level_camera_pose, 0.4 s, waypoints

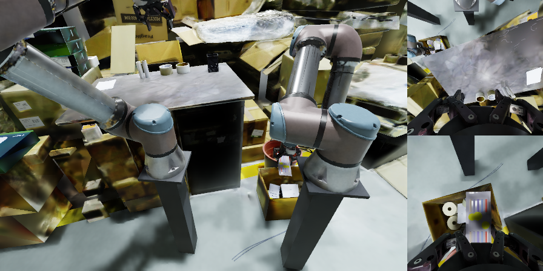R 404 795 783, 0 100 0, -97 0 24, 66. L -184 79 885, 8 89 46, -98 0 17, 88. Camera 1159, -5 58 81, 100 8 0
R601699446500600500403500524066 L454520471508589546402500517088

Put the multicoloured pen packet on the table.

R599646448500600500402500517026
